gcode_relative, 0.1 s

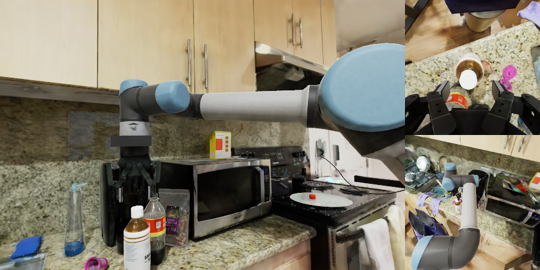R 730 133 165, 0 0 -100, 75 67 0, 62. Camera 308 526 296, 48 -88 5, -88 -48 -2

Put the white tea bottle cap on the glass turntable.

G91 G1 X-0.7 Y-0.1 Z-6.1 A0.0 B0.0 C0.0 S48.8
